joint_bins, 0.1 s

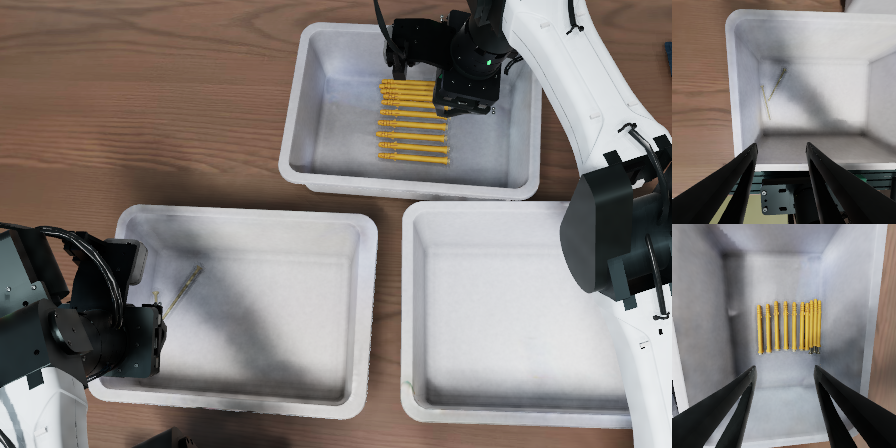R joints 22 145 143 -76 -14 -65, 482 -17 118, 10 29 -95, 99 -6 9, 58. L joints 28 48 41 -67 10 28, 154 303 154, 32 -1 -95, 0 -100 1, 49. Camera -5 10 873, 37 12 -92, 8 -99 -10

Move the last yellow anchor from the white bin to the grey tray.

128 127 126 130 128 128 162 128 128 128 128 128 128 139
